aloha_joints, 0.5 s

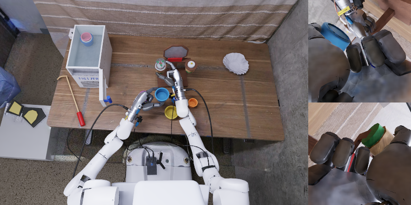R joints -40 1 -17 -60 -16 29 -12, 680 10 190, 45 89 0, -89 45 3, 74, tips -59 -122 234, -60 -209 235, -22 -142 136, 2 -144 130, 17 -149 127. L joints 62 37 26 -108 0 -15 14, 491 6 208, 14 -96 -25, 99 15 -3, 59, tips -78 136 216, -80 209 217, -40 149 120, -16 154 117, 1 158 112. Camera 50 49 1221, 38 0 -93, 2 -100 1
[1.090, 0.653, 0.459, -1.891, -0.008, -0.265, 0.239, 0.62, -0.078, 0.136, 0.216, -0.080, 0.209, 0.217, -0.040, 0.149, 0.120, -0.016, 0.154, 0.117, 0.001, 0.158, 0.112, -0.705, 0.018, -0.290, -1.051, -0.286, 0.508, -0.209, 0.78, -0.059, -0.122, 0.234, -0.060, -0.209, 0.235, -0.022, -0.142, 0.136, 0.002, -0.144, 0.130, 0.017, -0.149, 0.127]

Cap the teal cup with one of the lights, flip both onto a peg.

[1.090, 0.653, 0.459, -1.891, -0.008, -0.265, 0.239, 0.46, -0.078, 0.136, 0.216, -0.080, 0.209, 0.217, -0.040, 0.149, 0.120, -0.016, 0.154, 0.117, 0.001, 0.158, 0.112, -0.703, 0.014, -0.288, -1.048, -0.283, 0.521, -0.206, 0.82, -0.059, -0.122, 0.234, -0.060, -0.209, 0.235, -0.022, -0.142, 0.136, 0.002, -0.144, 0.130, 0.017, -0.149, 0.127]
